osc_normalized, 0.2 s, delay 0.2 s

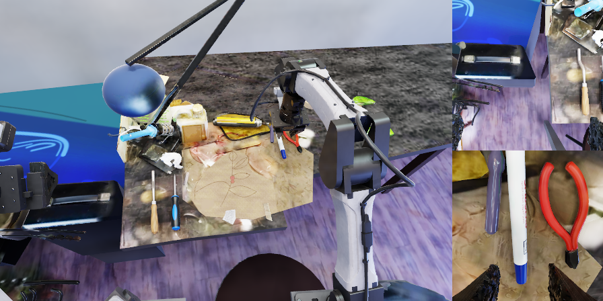R 465 -175 62, 2 -4 -100, 3 -100 4, 37. L 209 364 313, 58 6 -82, 5 -100 -4, 94. Camera -1 32 709, 54 -3 -84, -5 -100 0

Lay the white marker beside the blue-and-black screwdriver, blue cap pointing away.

[-0.003, 0.001, -0.036, -0.006, 0.014, -0.007, 0.23, 0.000, 0.000, 0.000, 0.000, 0.000, 0.000, -1.00]
